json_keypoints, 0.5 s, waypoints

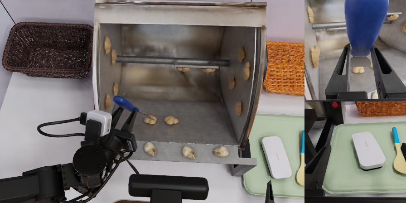R 128 -334 106, 100 -2 -6, -2 -100 -3, 94. L 240 94 284, 93 -32 -19, -29 -94 19, 27. Camera -13 20 874, 43 3 -90, 7 -100 0
{"right": {"points": [8.3, -331.9, 112.9, 129.3, -277.4, 107.8, 126.8, -391.1, 104.7]}, "left": {"points": [128.7, 132.5, 307.6, 233.1, 71.7, 289.0, 246.5, 115.5, 280.0]}}

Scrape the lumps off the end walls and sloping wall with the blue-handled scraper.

{"left": {"points": [119.3, 133.0, 276.6, 227.6, 84.6, 256.1, 233.4, 103.4, 252.1]}}
